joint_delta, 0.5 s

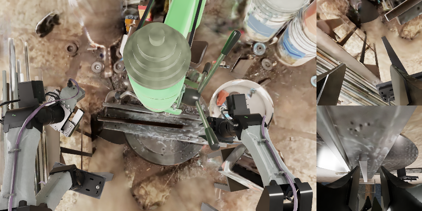R joints 21 109 74 -50 -18 100, 309 -97 61, -5 31 -95, -98 -20 -2, 34. L joints 26 66 53 -61 18 46, 199 376 133, 38 -16 -91, -38 -92 0, 75. Camera 119 24 965, 25 8 -96, 29 -96 0

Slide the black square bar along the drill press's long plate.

R503514504536492517499 L500500500500500500501
